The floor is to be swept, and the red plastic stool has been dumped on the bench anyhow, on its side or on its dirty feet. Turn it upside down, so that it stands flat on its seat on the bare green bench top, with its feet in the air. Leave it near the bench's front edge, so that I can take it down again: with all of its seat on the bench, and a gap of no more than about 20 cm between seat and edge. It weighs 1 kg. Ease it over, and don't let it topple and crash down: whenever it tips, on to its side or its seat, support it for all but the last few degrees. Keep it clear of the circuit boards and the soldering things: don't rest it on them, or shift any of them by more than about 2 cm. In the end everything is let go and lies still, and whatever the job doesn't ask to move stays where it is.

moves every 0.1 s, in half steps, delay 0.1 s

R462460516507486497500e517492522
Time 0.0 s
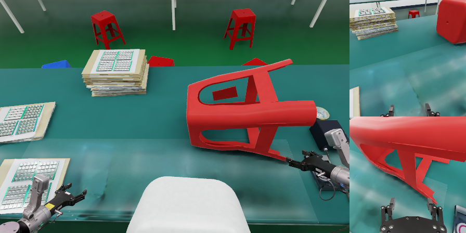C551 R604670337468559574592502539071e606670224 L389700319530557576593501463071e409666200

R377378534519456488500e551470573
R317330524526436478500e572444603
R352364499520448475500e558442584
R436440493509476486500e528468539
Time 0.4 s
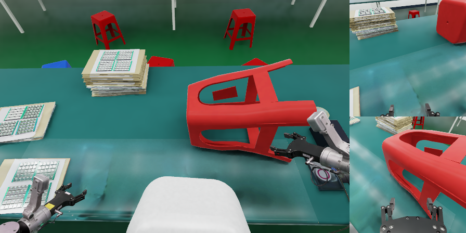C551 R579648341451554568576489564071e614664235 L389700319530557576593501463071e409666200

R487486499502494497500
hold
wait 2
R499500502e499502502
R496496507501500503500e498502506
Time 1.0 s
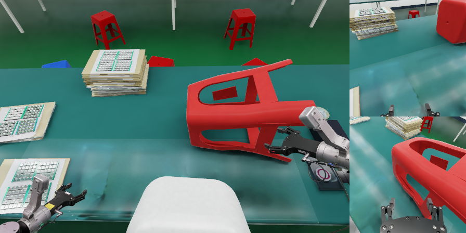C551 R574643340448555566571485569071e617661240 L389700319530557576593501463071e409666200

R491494514503500507500e499504509
R489492521504500509500e498506515
R484488525504498512500e498506522
R480484532504498512500e498506529
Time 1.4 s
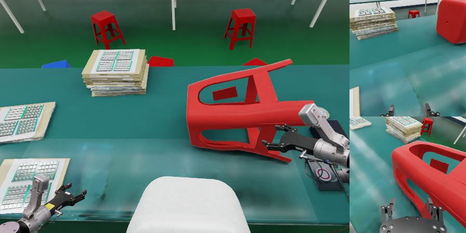C551 R572642343445551566571487569071e617661242 L389700319530557576593501463071e409666200

R475482539505498515500e498506534
R471480543504496517500e497506538
R468480546504496517500e497504543
R465476549504498519500e496502545
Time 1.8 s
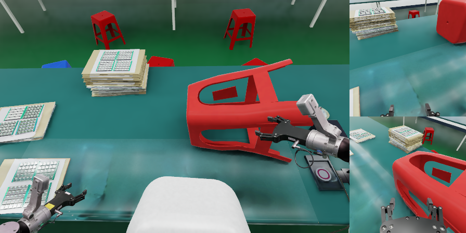C551 R567638351439543566571493570071e616662249 L389700319530557576593501463071e409666200

R461474551502498520500e495500549
R459476554500498519500e496494554
R455476557499500516500e495490556
R454478558498500515500e496486559
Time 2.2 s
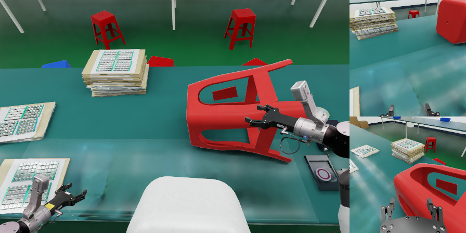C551 R559634362433534566571503571071e616661259 L389700319530557576593501463071e409666200

R451480559496500514500e495480561
R453484560493502512500e495476561
R454488558490502508500e495470561
R455492559490504505500e494464558
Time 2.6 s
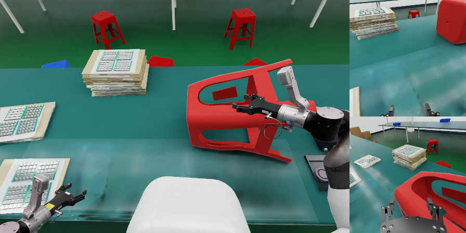C551 R549631374431530565571514569071e615657270 L389700319530557576593501463071e409666200

R461496558489508502500e494460555
R466500557487510499500e494456551
R475506555486512496500e493450548
R485508554485514493500e494446543
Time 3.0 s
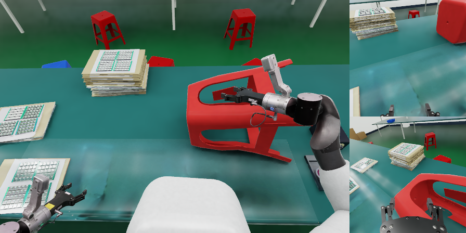C551 R542632386434536566575522562071e614649281 L389700319530557576593501463071e409666200

R496512552485516490500e494444539
R510512549487518487500e495442535
R522514544488522485500e495440527
R533512542486524484500e495440523
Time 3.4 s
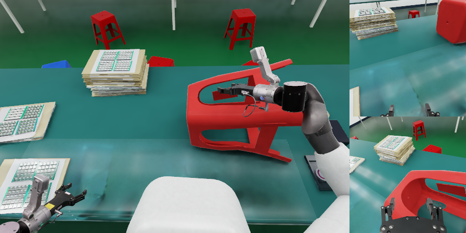C551 R543636396446548569584523549071e613638288 L389700319530557576593501463071e409666200

R545510538487524483500e494438520
R557506534488526481500e496440514
R566502527488528481500e495442508
R572496522490526482500e495446504
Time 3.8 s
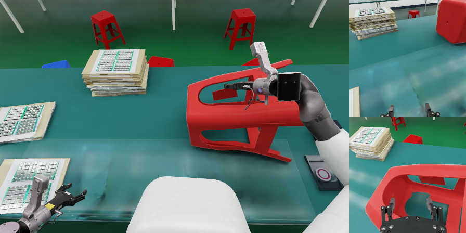C551 R553639404466561572594517530071e612626291 L389700319530557576593501463071e409666200

R575492516492526483500e497448501
R578490511494526484500e497452498
R574486506495524485500e498456496
R572484503494524487500e496460495
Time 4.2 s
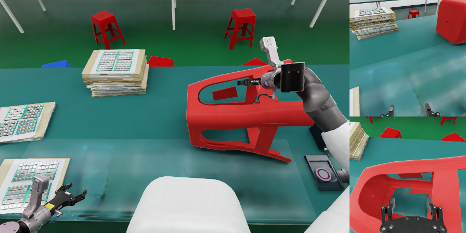C551 R569639406488569572599507511071e611616291 L389700319530557576593501463071e409666200

R566482501496522488500e496466495
R555482499498516489500e498472496
R544486497498512492500e499478494
R533490497499510494500e498484496
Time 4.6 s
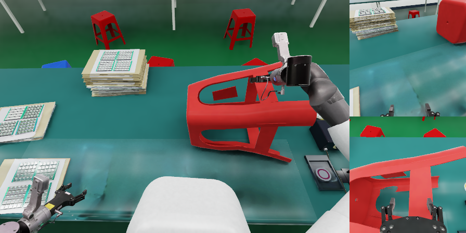C551 R582637406503571570600500496071e611610290 L389700319530557576593501463071e409666200

R518492497499506497500e498490499
R507496500e497496501
hold
hold
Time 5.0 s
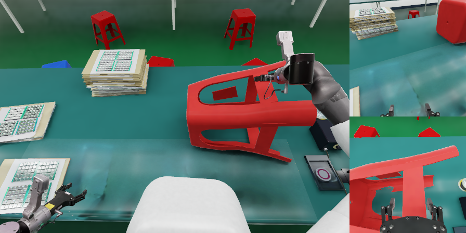C551 R585636406506572570600498493071e611608290 L389700319530557576593501463071e409666200

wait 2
R502510504
R506520506
R507530507
R509532508
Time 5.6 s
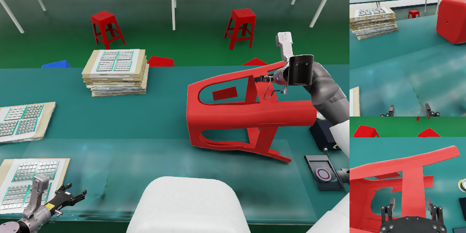C551 R586638407507571570600498493071e611609290 L389700319530557576593501463071e409666200

R510532506498502499500
R508528505
R505526510
R503524518
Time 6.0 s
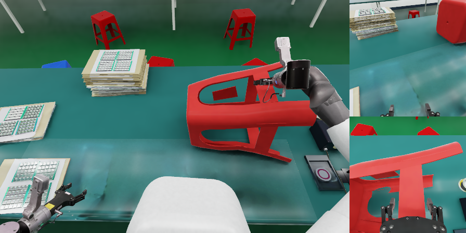C551 R588643408508571569600497492071e611610290 L389700319530557576593501463071e409666200

R499526521
R499518513
R495516511
R489516514e489492510
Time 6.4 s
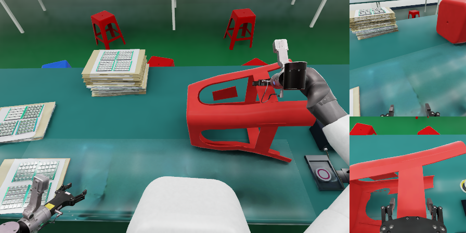C551 R588646412508572569600497492071e610611293 L389700319530557576593501463071e409666200

R493522512498498485500e483488515
R505516508497500467500
R506516506497500463500
R501518506497498463500
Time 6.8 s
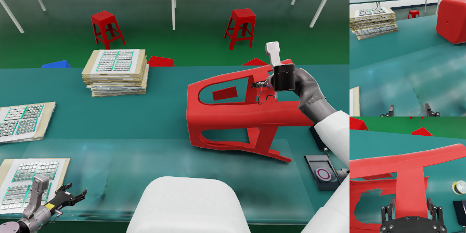C551 R589650414519570568598482491071e607610295 L389700319530557576593501463071e409666200

R498512503497498479460
R493508500499498494460
R497504501500498500460
R497504498500498500460
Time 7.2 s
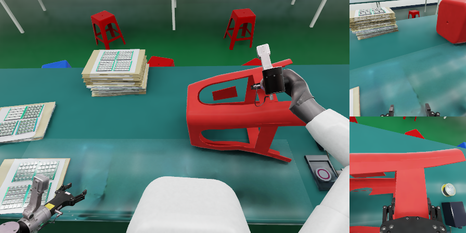C551 R590651415527568568595470492065e604609298 L389700319530557576593501463071e409666200

R497504498498500499460
R488496500
R479488499499500494490
R473482502501498491490
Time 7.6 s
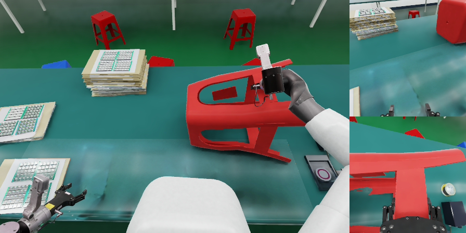C551 R589651414528568567595469492065e604609298 L389700319530557576593501463071e409666200

R470478502501498491490
R471478501500498493490
R471480501500498493490e480476509
R473480502500498493490e479474508
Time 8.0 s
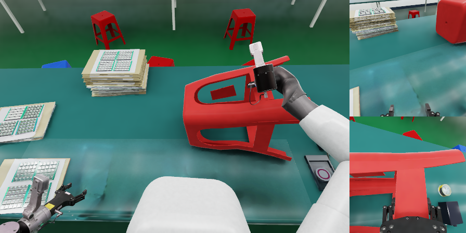C551 R584648414532567567593464492065e601607300 L389700319530557576593501463071e409666200

R473476502501498491490
R475474503501500491490
R473476502501500491490
R473476502501498491490
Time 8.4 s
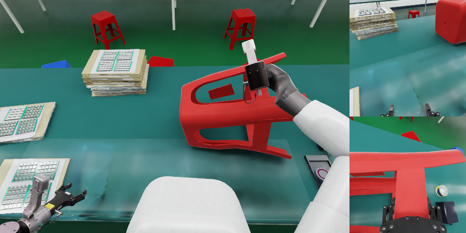C551 R579645414535566567591459493065e597603302 L389700319530557576593501463071e409666200

R475478503501498491490
R475478503501500491490
R475476503501500491490e474474507
R475476503501500491490e473472505
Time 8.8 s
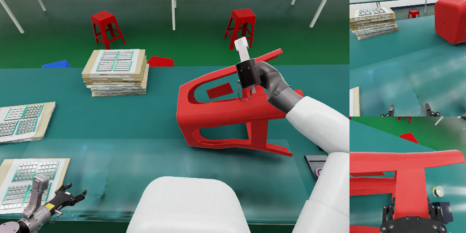C551 R574641414538564567589454493065e593601304 L389700319530557576593501463071e409666200

R476476501503500492490
R476476501503498492490
R475474503501498491490
R482478503
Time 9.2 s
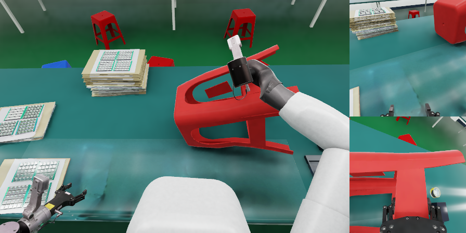C551 R570638415541562567586450493065e588597306 L389700319530557576593501463071e409666200

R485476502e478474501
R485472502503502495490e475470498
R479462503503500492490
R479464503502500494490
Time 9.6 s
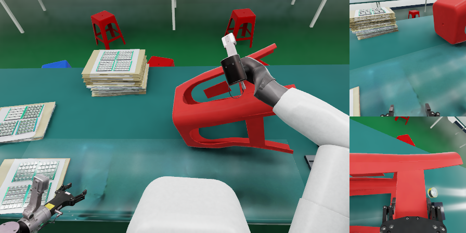C551 R566635415544560567584447493059e583594306 L389700319530557576593501463071e409666200

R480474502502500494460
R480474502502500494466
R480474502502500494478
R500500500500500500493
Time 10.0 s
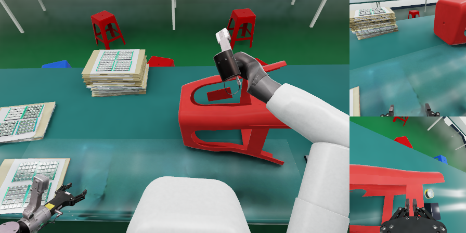C551 R562630415546558567582443493004e579592307 L389700319530557576593501463071e409666200

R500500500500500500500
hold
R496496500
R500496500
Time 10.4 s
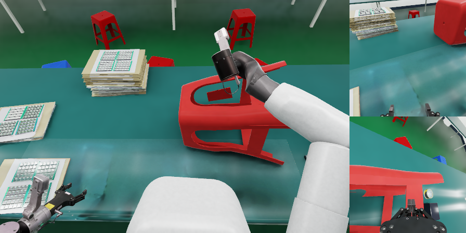C551 R562629415546558567582443493000e578591307 L389700319530557576593501463071e409666200

hold
R509500496500502500540
R520506491497504501540
R526510488496504500540
R526508488497504498540e505484489
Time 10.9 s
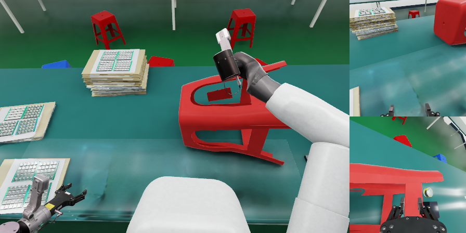C551 R564630414547559565582443493035e579591307 L389700319530557576593501463071e409666200

R521506489498504499529e501480487
R520500491498504499515
R514504492
R516506494
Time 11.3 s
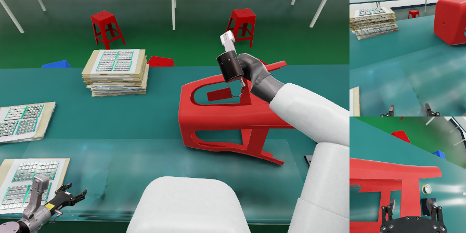C551 R568632412549560563581442492070e580589305 L389700319530557576593501463071e409666200

R516504494498502499500
R513502494e497486493
R512502496497502501500e495484492
R509500496
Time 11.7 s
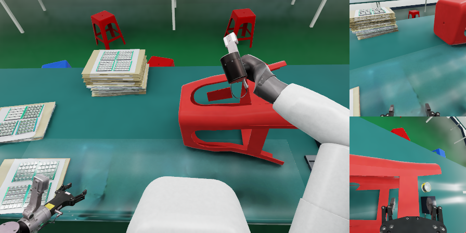C551 R571633410550561561581442492070e581588304 L389700319530557576593501463071e409666200

R508500495
R508502495500502500500
R509502496
R509502496
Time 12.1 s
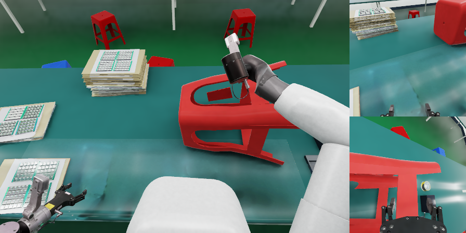C551 R572634410550562561581442492070e581587303 L389700319530557576593501463071e409666200

R509502496498502499500
R509500496e495490497
R508500498e496490495
R507498497500502500500
